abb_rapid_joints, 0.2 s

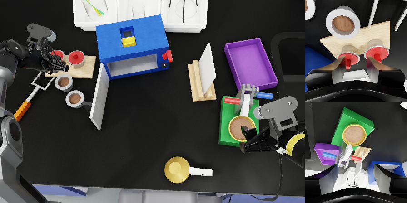R joints 19 54 -45 3 48 -3, 233 -209 193, 58 22 -79, -36 93 0, 70. L joints 17 114 -88 -22 48 48, 472 378 88, 45 -16 -88, 34 94 0, 37. Camera 0 3 845, 41 7 -91, 5 -100 -5
T_ROB_R: MoveAbsJ [18.9,54.2,-44.7,2.6,48.4,-2.9], vmax, fine, tool0;
T_ROB_R: g_MoveTo 69.7;
T_ROB_L: MoveAbsJ [16.7,114.1,-87.8,-21.6,47.9,48.0], vmax, fine, tool0;
T_ROB_L: g_MoveTo 37.3;

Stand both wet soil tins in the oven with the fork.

T_ROB_R: g_MoveTo 70.3;
T_ROB_L: MoveAbsJ [28.5,108.7,-78.0,-26.2,50.2,65.1], vmax, fine, tool0;
T_ROB_L: g_MoveTo 38.4;
